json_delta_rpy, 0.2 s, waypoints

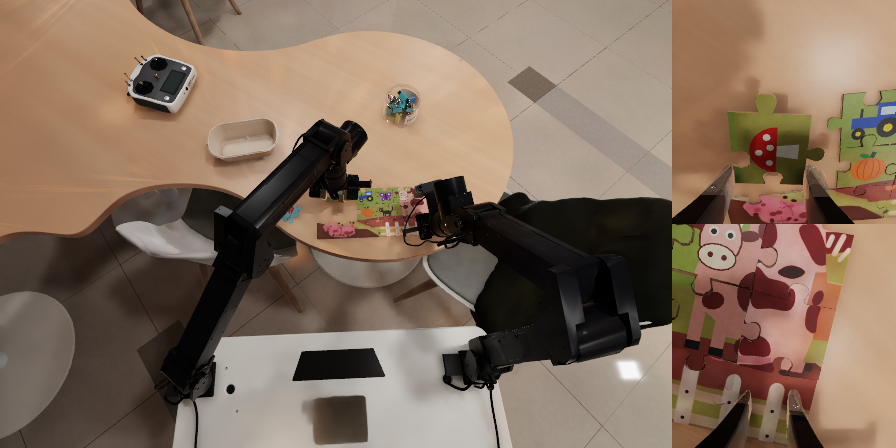R 330 -242 15, 36 6 -93, 17 -98 0, 23. L 405 -9 41, 4 -2 -100, -12 -99 1, 45. Camera 11 -4 805, 39 -1 -92, -4 -100 -1

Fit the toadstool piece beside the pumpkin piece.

{"right": {"position": {"x": -2.9, "y": -0.6, "z": -3.2}, "rotation": {"roll": -0.2, "pitch": 0.8, "yaw": 0.0}, "grip": 0.25}, "left": {"position": {"x": -11.0, "y": -11.3, "z": -9.7}, "rotation": {"roll": 1.7, "pitch": 1.2, "yaw": -28.8}, "grip": 0.44}}
